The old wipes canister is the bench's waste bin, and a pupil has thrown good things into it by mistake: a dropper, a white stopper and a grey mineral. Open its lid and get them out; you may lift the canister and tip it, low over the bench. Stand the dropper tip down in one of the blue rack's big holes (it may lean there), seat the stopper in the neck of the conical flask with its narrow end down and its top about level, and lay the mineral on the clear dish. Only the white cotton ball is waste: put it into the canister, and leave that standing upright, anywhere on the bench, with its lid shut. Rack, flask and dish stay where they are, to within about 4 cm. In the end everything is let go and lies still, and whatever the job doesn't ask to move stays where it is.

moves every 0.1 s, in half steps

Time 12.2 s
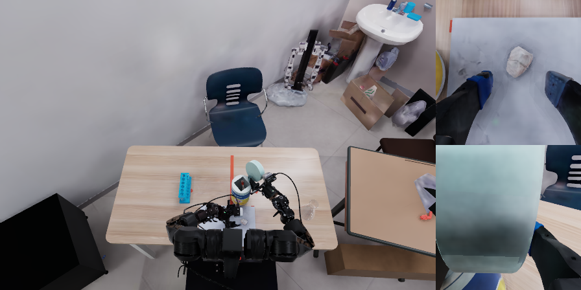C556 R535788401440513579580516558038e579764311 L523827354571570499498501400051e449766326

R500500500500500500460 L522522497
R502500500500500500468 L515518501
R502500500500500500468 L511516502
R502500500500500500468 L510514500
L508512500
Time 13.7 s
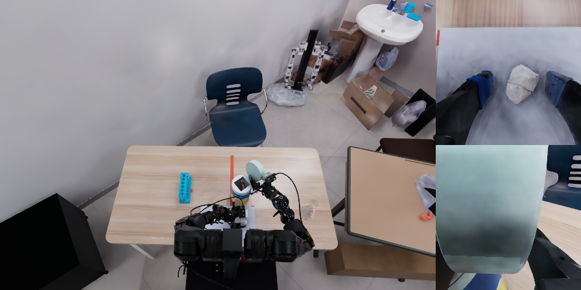C556 R535788401440513579579516559033e579764311 L529833354571570500498502400051e458768326

hold
hold
hold
L500500500500502500460
L500500500500502500460
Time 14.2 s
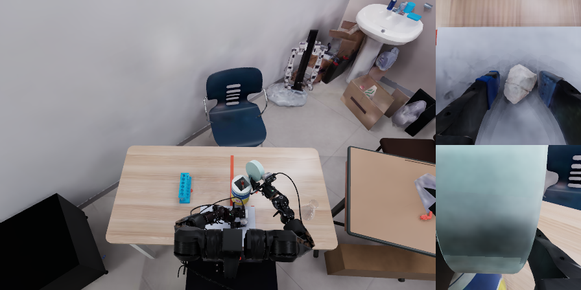C556 R535788401440513579579516559033e579764311 L529833353571570499498501400033e457768326

L500500502500500502464
L498500502500500502473
L498500502500500500473
L498500502500500500473
L473472500
L447446502
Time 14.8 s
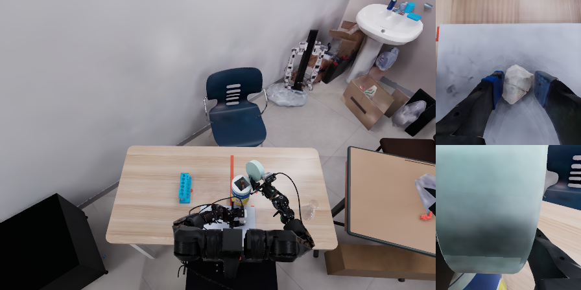C556 R535788401439513579579516559033e579764311 L525830354570571499498501400029e455768326

L460458505
L493482497
L508494492
L505498495
L503498495
L503498495
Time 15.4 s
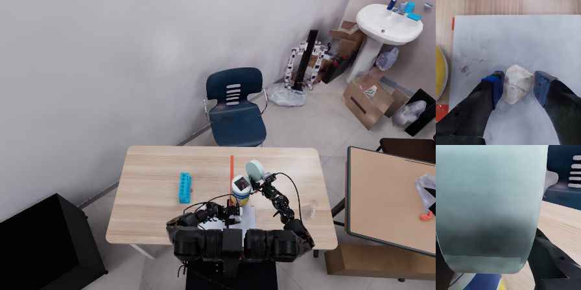C556 R535788401439513579579516559033e579764311 L521826354570571500498502400029e448766324

L503498497
hold
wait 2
R498480502502500489490 L474488502503490493490
R497458503503498479490 L446476506507482484490
R498454502505498478490 L441482510506482488490
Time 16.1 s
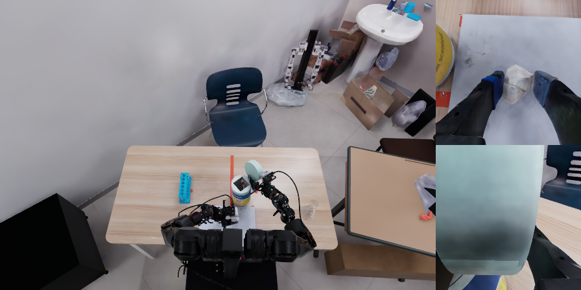C556 R534786400440520578580509559033e581763311 L516823354575566505505503400029e443764321

R500456508509496477490 L443480511506480488490
R495454515511492475490 L445468511508478480490
R498456517512494481490 L442480507505482487490
R496460519514492480490 L442482507506482488490
R492462520513488476490 L441470511506478482490
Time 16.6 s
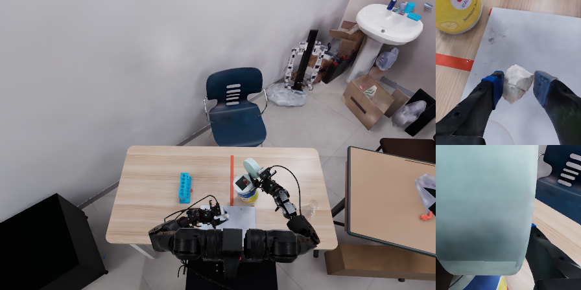C556 R534783402441531574576490564032e583760314 L503817356582553521522505403029e433759314

R492462520512490481490 L443480509506480488490
R495466522514490482490 L443480509506480488490
R489466523516486480490 L441472510506478482490
R491468523513488485490 L443480509506482488490
R493470522515488484490 L442482507506482488490
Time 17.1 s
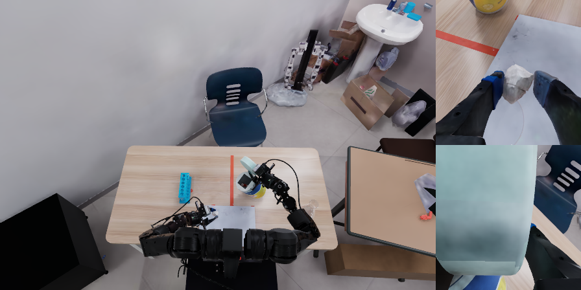C556 R533782405441540570564471571032e584758320 L490810358584540537538505408029e426753308

R488474521516484482490 L435476511507478484490
R488472521516488488490 L439484510504480491490
R485474522516488488490 L439482510506480490490
R480478521517484484490 L432474509507478484490
R482476519516486488490 L438484508504482491490
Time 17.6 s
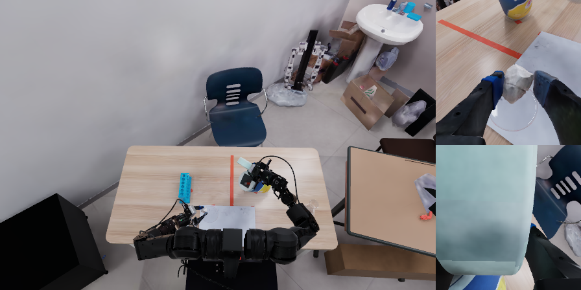C556 R532783408441547566548455575032e583755325 L476804360581526553554502416029e423749304

R484480518518486488490 L440484508506482490490
R479486517521484483490 L434474509507478484490
R481484517518486488490 L438484508504480489490
R481492515520486487490e499484521 L468494503502492498490
R476504514524482480490e497486521 L490500500
